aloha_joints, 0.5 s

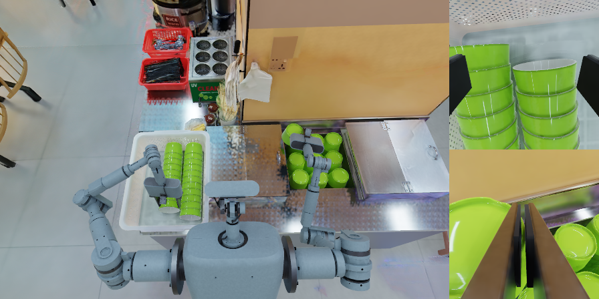R joints 160 -90 -81 -99 -5 70 3, 679 -398 209, 84 -16 -52, -23 -97 -6, 2. L joints -17 56 -25 -107 92 -110 -64, 305 294 186, -23 -1 -97, 11 99 -4, 88. Camera -92 5 1427, 48 2 -88, -1 -100 -2
[-0.291, 0.975, -0.429, -1.864, 1.610, -1.915, -1.117, 1.00, 2.794, -1.562, -1.406, -1.721, -0.080, 1.216, 0.059, 0.03]

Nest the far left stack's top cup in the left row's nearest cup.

[-0.497, 1.195, -0.458, -1.759, 1.653, -1.884, -0.794, 1.00, 2.772, -1.658, -1.376, -1.871, 0.175, 1.393, 0.015, 0.00]
